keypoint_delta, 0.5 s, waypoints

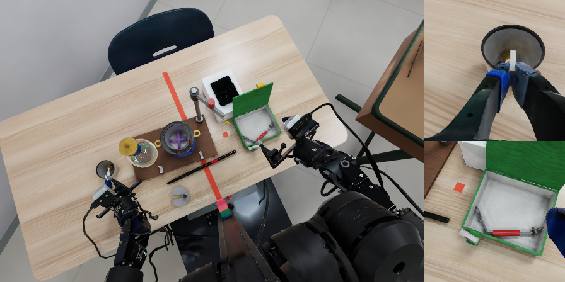R 173 580 145, -53 62 59, 74 0 67, 92. L -332 697 13, -63 34 70, 74 -1 67, 4. Camera 770, 0 98 20, 100 0 0

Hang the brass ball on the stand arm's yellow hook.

R500500500497500497503500503 L507473495497500497504500504
